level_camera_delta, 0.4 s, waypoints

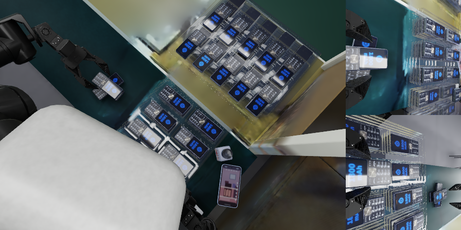R -49 796 -95, -54 68 49, 67 0 74, 55. L -278 812 278, 56 70 -43, -61 0 -79, 64. Camera 891, 0 99 17, 100 0 0

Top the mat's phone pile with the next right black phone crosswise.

R543469605498516496485 L500500500500500500501
